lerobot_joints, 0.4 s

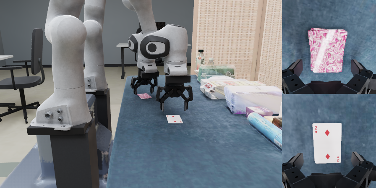R joints 30 12 -19 -154 17 165 39, 403 -198 40, 0 1 -100, -100 -1 0, 85. L joints 6 11 -27 -161 41 156 -34, 283 133 19, -8 23 -97, -95 -31 0, 85. Camera 265 -1096 366, 0 96 -28, 100 -1 -1
{"right_j1.pos": 30.2, "right_j2.pos": 12.4, "right_j3.pos": -19.4, "right_j4.pos": -154.0, "right_j5.pos": 16.9, "right_j6.pos": 165.1, "right_j7.pos": 39.4, "right_grip.pos": 100, "left_j1.pos": 5.9, "left_j2.pos": 10.6, "left_j3.pos": -26.6, "left_j4.pos": -160.9, "left_j5.pos": 41.1, "left_j6.pos": 155.6, "left_j7.pos": -33.5, "left_grip.pos": 100}

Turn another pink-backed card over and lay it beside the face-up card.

{"right_j1.pos": 30.6, "right_j2.pos": 12.3, "right_j3.pos": -19.7, "right_j4.pos": -154.0, "right_j5.pos": 16.3, "right_j6.pos": 164.8, "right_j7.pos": 40.0, "right_grip.pos": 100, "left_j1.pos": 5.8, "left_j2.pos": 10.6, "left_j3.pos": -26.6, "left_j4.pos": -161.0, "left_j5.pos": 41.1, "left_j6.pos": 155.8, "left_j7.pos": -33.7, "left_grip.pos": 96}
